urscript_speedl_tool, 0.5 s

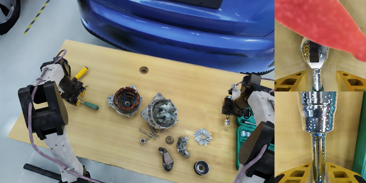R 425 798 321, 3 99 10, 97 0 -26, 13. L -283 802 394, 15 99 -4, 40 -2 92, 34. Camera 824, 0 88 48, 100 0 0

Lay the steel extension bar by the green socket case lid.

speedl(in_tool([-0.002, 0.000, 0.025, -0.01, 0.00, 0.00]), a=5) # right
rq_move(255) # right
speedl(in_tool([-0.001, 0.002, -0.002, -0.01, 0.00, 0.00]), a=5) # left
rq_move(164) # left
